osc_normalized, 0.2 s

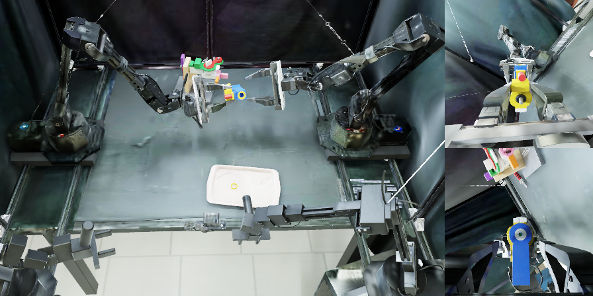R 67 -134 193, 23 93 -29, -51 -15 -85, 58. L 37 -54 197, 2 -99 15, -51 -14 -85, 34. Camera -883 -16 1017, 65 -2 -76, -2 -100 0

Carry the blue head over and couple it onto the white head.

[0.002, 0.000, -0.002, 0.000, 0.000, 0.000, -0.94, 0.000, 0.000, 0.000, 0.000, 0.000, 0.000, 1.00]
